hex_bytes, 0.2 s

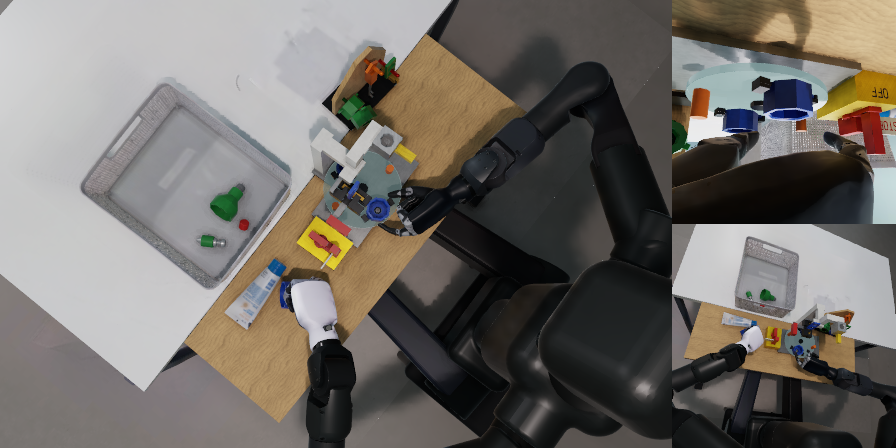R 107 1263 164, -74 63 23, -31 -1 -95, 55, tips -31 88 162, -35 160 176, -32 94 110, -52 98 108, -68 101 103. L -60 1308 -10, -38 92 2, 3 0 100, 25, tips -6 111 159, -5 161 167, 9 105 109, 27 109 111, 48 115 108. Camera 1351, 0 99 10, 100 0 0

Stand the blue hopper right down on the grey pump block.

7A577E74182281F83400080080080080080080080080080080080080080080080084083572F78988E858FFF800800800800800800800800800800800800800800800
